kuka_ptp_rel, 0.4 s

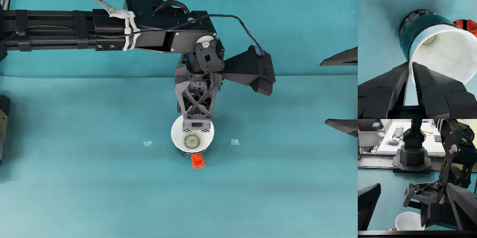R joints -3 -54 68 -3 -14 0, 0 -176 308, 1 100 1, 100 -1 5, 68. L joints 12 31 -14 -16 75 14, 37 -12 88, -28 1 -96, -96 -1 28, 2. Camera -136 6 679, 26 1 -96, 0 -100 -1

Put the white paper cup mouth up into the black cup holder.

L: PTP_REL {A1 0.06, A2 0.05, A3 -0.15, A4 0.01, A5 0.08, A6 0.04}
L: GRIP(1.1)
